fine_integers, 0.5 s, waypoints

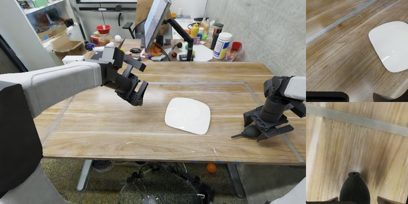R 321 -385 30, 2 -28 -96, -97 -22 5, 73. L 423 116 120, 48 -45 -75, -67 -74 1, 74. Camera 13 24 542, 69 2 -73, 2 -100 -1
32134,-38499,3022,22834,-18096,2841,7283,42348,11637,12007,25381,-9643,9499,7400

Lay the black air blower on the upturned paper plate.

32766,-38744,1893,23118,-17906,3326,6583,42335,11639,11990,25382,-9643,9493,7396
